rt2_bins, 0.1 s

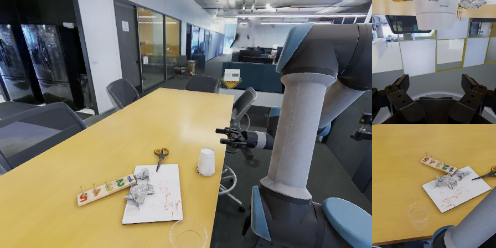R 443 -167 184, 72 69 12, -69 72 0, 85. Camera 105 448 555, 59 -69 -42, -75 -66 3

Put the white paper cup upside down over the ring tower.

0 129 128 126 128 128 128 0
